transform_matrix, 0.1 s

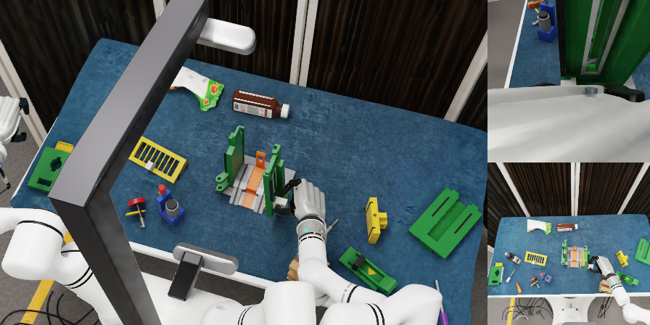R 372 -111 139, 3 82 -57, 100 -4 1, 17, tips -14 81 138, -25 116 136, -27 81 80, -45 84 77, -63 89 72. L 316 493 271, 45 -11 -89, 88 20 43, 42, tips 11 73 141, 25 131 141, 30 85 81, 49 88 78, 67 93 74. Camera -295 -242 1502, 47 16 -87, 31 -95 0
right matrix: 0.014 0.999 0.033 0.372 0.575 -0.035 0.818 -0.111 0.818 0.008 -0.575 0.139; gripper: 0.017; thumb: -0.014 0.081 0.138; index: -0.025 0.116 0.136; middle: -0.027 0.081 0.080; ring: -0.045 0.084 0.077; little: -0.063 0.089 0.072
left matrix: -0.130 0.883 0.451 0.316 0.975 0.197 -0.106 0.493 -0.182 0.426 -0.886 0.271; gripper: 0.042; thumb: 0.011 0.073 0.141; index: 0.025 0.131 0.141; middle: 0.030 0.085 0.081; ring: 0.049 0.088 0.078; little: 0.067 0.093 0.074

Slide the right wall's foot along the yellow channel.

right matrix: 0.018 0.999 0.041 0.369 0.552 -0.044 0.832 -0.108 0.833 0.007 -0.553 0.133; gripper: 0.000
left matrix: -0.130 0.883 0.451 0.316 0.974 0.198 -0.106 0.493 -0.183 0.425 -0.886 0.271; gripper: 0.047; thumb: 0.011 0.074 0.141
